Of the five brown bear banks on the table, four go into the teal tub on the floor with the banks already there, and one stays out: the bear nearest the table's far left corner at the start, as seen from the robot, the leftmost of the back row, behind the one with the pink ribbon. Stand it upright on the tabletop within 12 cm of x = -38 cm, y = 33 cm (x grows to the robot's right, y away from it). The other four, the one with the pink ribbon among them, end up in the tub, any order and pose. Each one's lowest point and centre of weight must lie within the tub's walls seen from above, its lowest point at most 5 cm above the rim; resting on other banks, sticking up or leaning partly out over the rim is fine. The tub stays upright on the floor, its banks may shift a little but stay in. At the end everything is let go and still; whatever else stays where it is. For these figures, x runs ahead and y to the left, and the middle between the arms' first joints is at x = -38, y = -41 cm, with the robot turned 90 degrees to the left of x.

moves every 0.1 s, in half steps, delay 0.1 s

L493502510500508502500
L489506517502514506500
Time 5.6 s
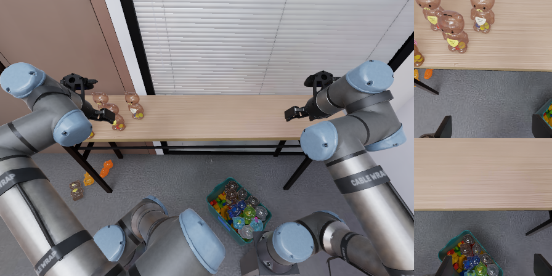C550 R588625378498588548600500503087 L402629375499588547600498505088

L474512543503532512500
L461516562505548520500
L441526593507572528500
L428534616506590536500
L415538636508606542500
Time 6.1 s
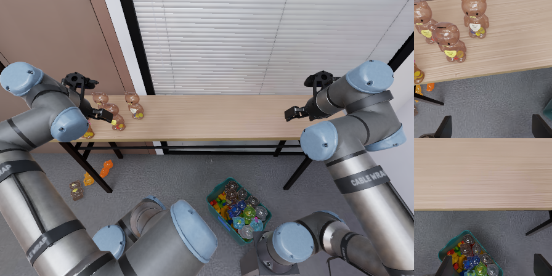C550 R588625378498588548600500503087 L397631382502588548599506486088

L408542647510614545500
L404544653510620547500
L402546655510622549500
L400546657512624549500
L400546657512624549500
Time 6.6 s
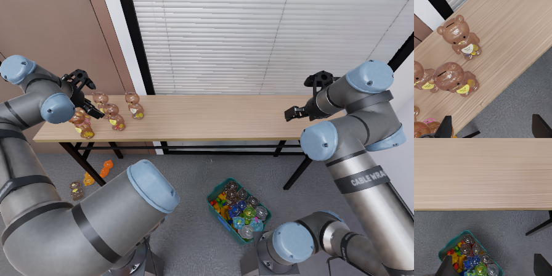C550 R588625378498588548600500503087 L384637404510587548571528435088

L408554651512620547500
L418562646510616545500
L441570625508602540500
L461576604508590536500
L480568577507570528500
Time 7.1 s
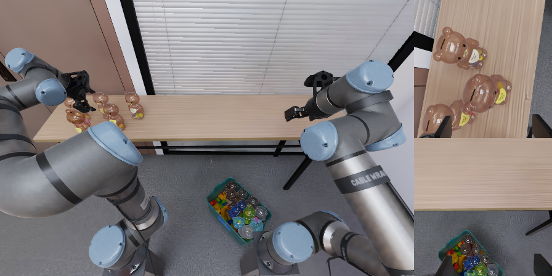C550 R588625378498588548600500503087 L371645425518588544513542410088

L491558554505554520500
L498540534503534514500
L501524520502520508500
L501514510500510504500
L500506506
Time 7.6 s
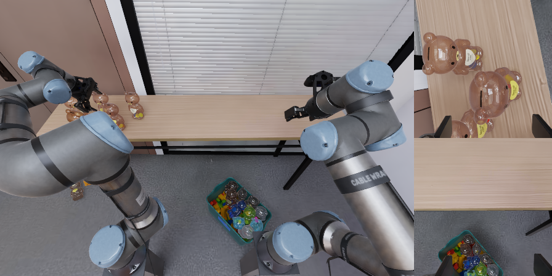C550 R588625378498588548600500503087 L369653433520589541485544412088

L500502504
hold
hold
hold
hold
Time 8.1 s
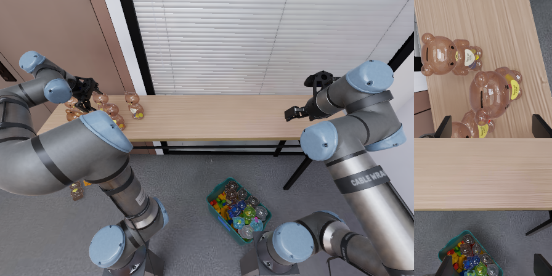C550 R588625378498588548600500503087 L369653434520589541483544412088

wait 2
L502510502
L504518506
L509540516
L517560525
L518574531500502500500
L520582535
L520580533
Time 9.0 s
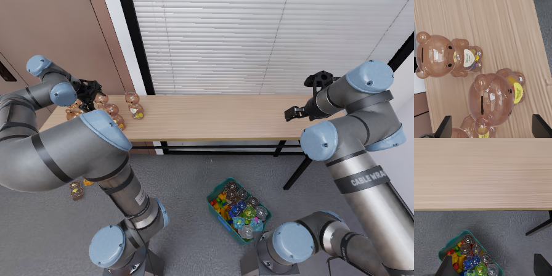C550 R588625378498588548600500503087 L371659437520589541483544412088

L518574531
L517564527
L513554523
L509542516
L507532512
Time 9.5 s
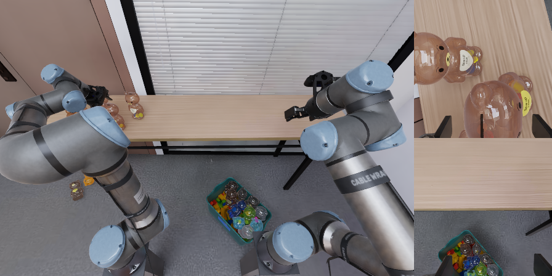C550 R588625378498588548600500503087 L373669441520589541482544412088

L506522506
L504514504
L502510500
L502506500
L500504500
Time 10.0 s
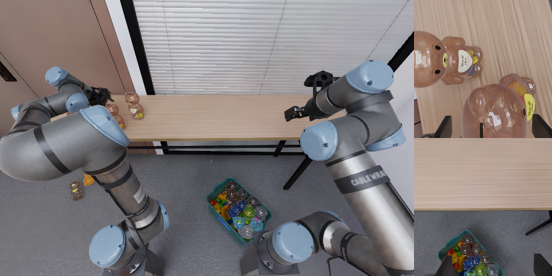C550 R588625378498588548600500503087 L374672443520589541482544412088

L500504500
hold
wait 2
L500500500500500500460
L500500500500500500460
L500500500500500500460
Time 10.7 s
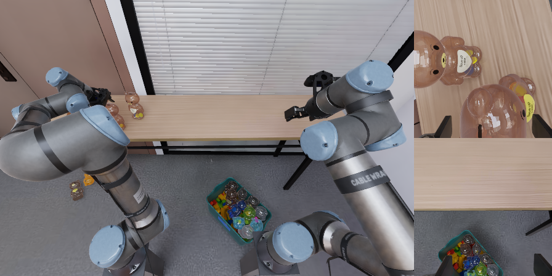C550 R588625378498588548600500503087 L374673443520589540482544412088

hold
L500500500500500500460
L500500498500500500460
L500488498500500500460
L500474498500500500460
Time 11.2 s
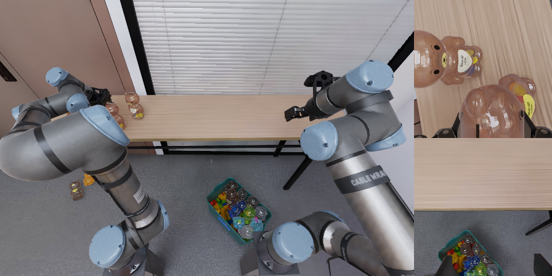C550 R588625378498588548600500503087 L374673443520589541482544412064

L515452487500500500460
L529430477
L569438445
L604452417
L638472389
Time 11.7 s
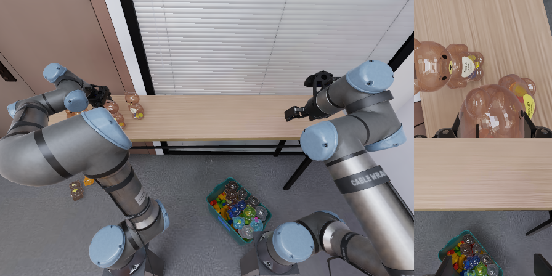C550 R588625378498588548600500503087 L377667440520589540482544412064

L661486370
L676494359500498500490
L684500355500494502490
L688514358498490502490
L691528362498488502490
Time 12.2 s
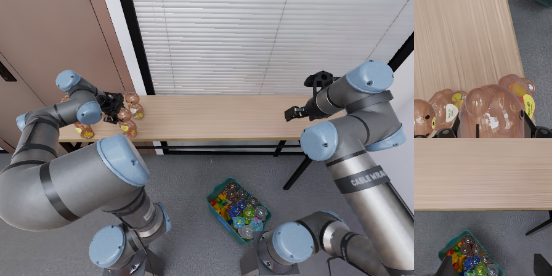C550 R588625378498588548600500503087 L401664421520589540483544412064

L691550372498484504490
L692568380498480504490
L690592396496478506490
L685608407496474506490
L680628423494472506490
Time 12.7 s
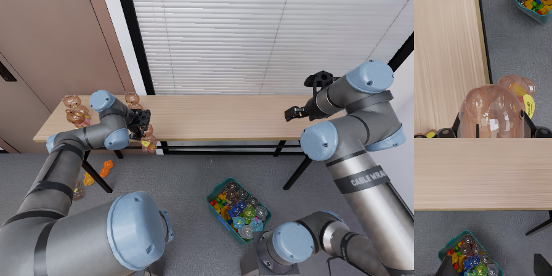C550 R588625378498588548600500503087 L427671404515590540489542410064

L676642435494470506490
L669656449494468506490
L662666458494466508490
L658672466494466508490
L656678470494466508490
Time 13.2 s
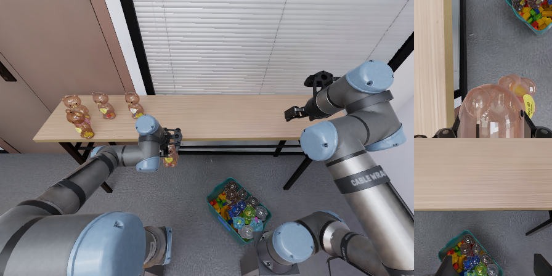C550 R588625378498588548600500503087 L456695393505593538503537407064

L656680472494466508490
L654682474494466508490
L654684474494466506490
L655682478496468506490
L655682478496470506490
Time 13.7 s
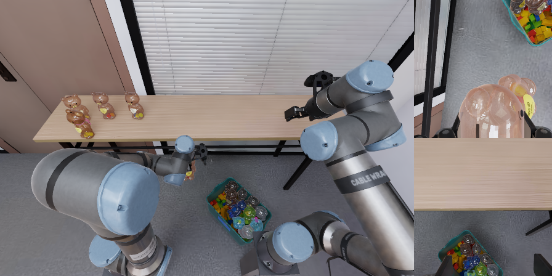C550 R588625378498588548600500503087 L479722389495594534518534408064

L655684478496470506490
L653686480496474506490
L653686480496476506490
L651690484496480504490
L649692486498482504490
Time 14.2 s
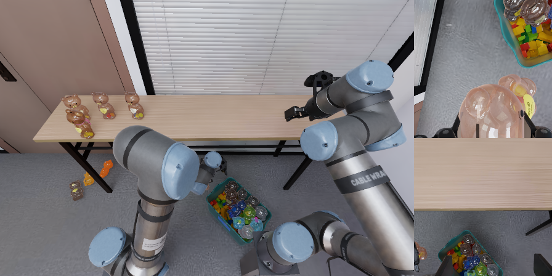C550 R588625378498588548600500503087 L502749386487595529531532410064

L641690489498486502490
L635688491500490502490
L616670494500494500490
L602654497
L578620498
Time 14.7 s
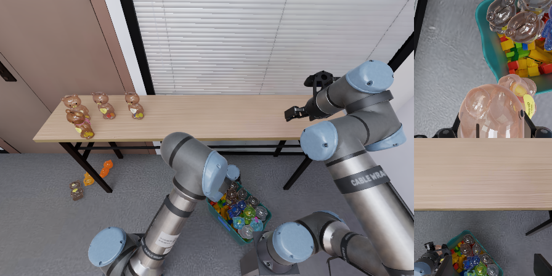C550 R588625378498588548600500503087 L522777384484595527537531412064

L560594499
L540560500
L526536501
L516518503
L510508503
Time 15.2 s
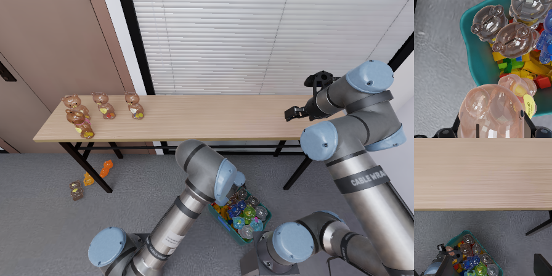C550 R588625378498588548600500503087 L531791384484595527537531412064

L506504502
L504502502
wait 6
L500508502
L500518504
L501544512
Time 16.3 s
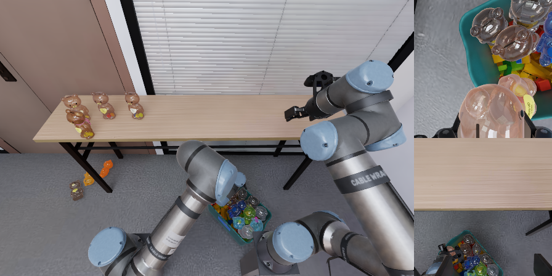C550 R588625378498588548600500503087 L532792384484595527537531413063

L503566518
L505592528
L504612536
L502622540
L498624544
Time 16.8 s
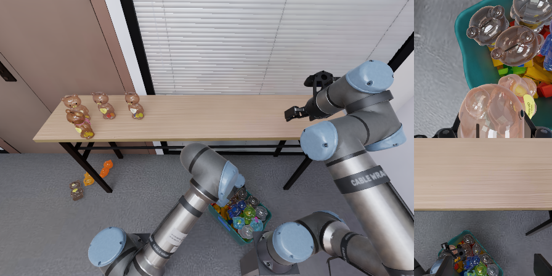C550 R588625378498588548600500503087 L532802387484595528537531413063

L498618544
L496612544
L498600540
L500592538
L502578534
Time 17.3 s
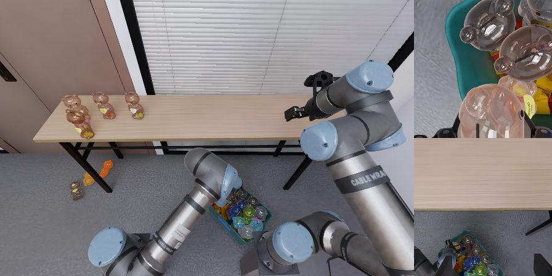C550 R588625378498588548600500503087 L532819394484595528537531413063

L502570532
L503556528
L503548524
L501536518
L501528514
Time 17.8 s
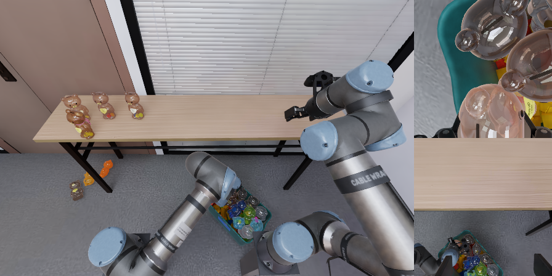C550 R588625378498588548600500503087 L533829398485595528537532413063

L500518508500500502514
L500510504500500502514
L500506502500500502514
L498502500500500500514
L500502500498500500514
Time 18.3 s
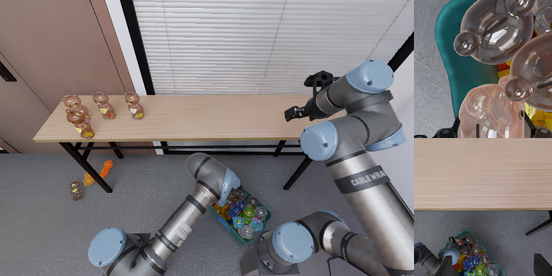C550 R588625378498588548600500503087 L533832400484595528537532413070

hold
hold
hold
hold
hold
